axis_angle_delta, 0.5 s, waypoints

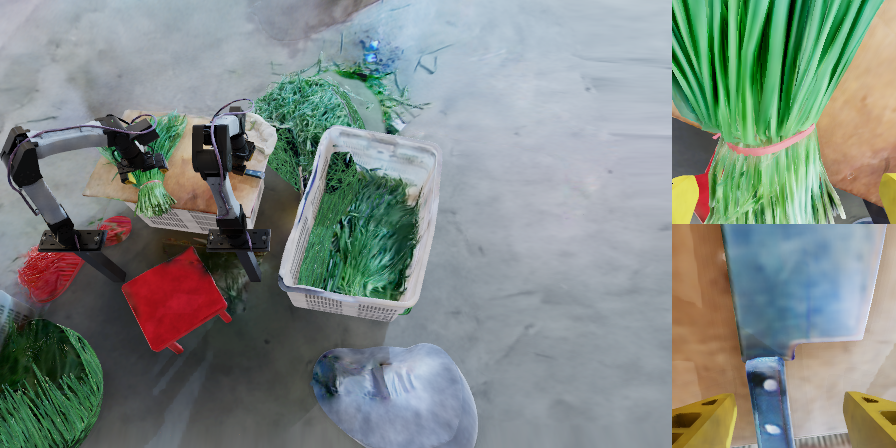R 288 -279 35, 3 0 -100, 95 -31 3, 55. L 203 31 98, 1 -2 -100, 38 -93 2, 94. Camera -618 -603 1333, 46 0 -89, -1 -100 0

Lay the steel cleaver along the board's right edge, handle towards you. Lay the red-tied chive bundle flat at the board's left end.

right position: -0.8 0.1 -0.3; rotation: -0.05 0.87 0.49 2.5; gripper: 5.5
left position: -0.5 0.5 -0.4; rotation: 0.65 0.73 0.21 2.3
